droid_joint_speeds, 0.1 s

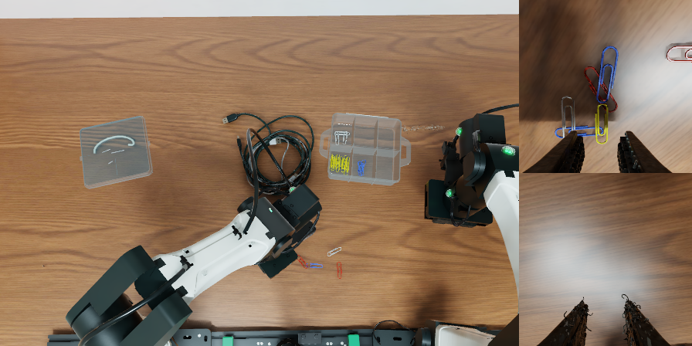R joints -5 84 61 -68 -1 1, 236 -274 111, -2 0 -100, -14 -99 0, 17. L joints -50 97 54 -47 1 5, 180 44 29, 0 0 -100, -80 -60 0, 17. Camera 41 30 897, 34 3 -94, 1 -100 -3

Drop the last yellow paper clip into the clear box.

[0.00, 0.00, 0.00, 0.00, 0.00, 0.00, 0.79, -0.01, 0.02, -0.02, 0.02, 0.00, -0.01, 0.79]
